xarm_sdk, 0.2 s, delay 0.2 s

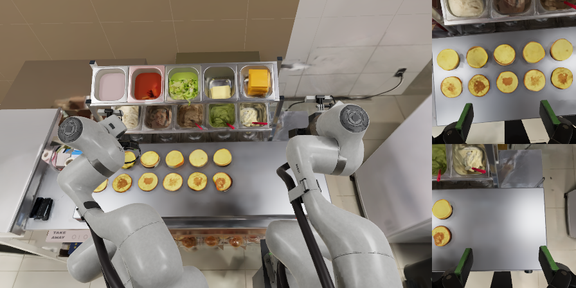R 350 -354 394, 46 0 -89, 2 -100 0, 85. L 344 325 350, 41 -2 -91, -4 -100 0, 86. Camera -184 -38 1189, 54 1 -84, -1 -100 -2
right.set_servo_cartesian([350.2, -354.4, 394.3, 179.7, -27.7, 1.0])
right.set_gripper_position(846)
left.set_servo_cartesian([343.8, 325.3, 350.4, 179.8, -24.2, -2.2])
left.set_gripper_position(850)

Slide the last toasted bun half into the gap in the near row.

right.set_servo_cartesian([350.2, -354.4, 394.3, 179.7, -27.6, 1.0])
right.set_gripper_position(849)
left.set_servo_cartesian([348.1, 355.9, 387.8, 180.3, -27.2, -1.9])
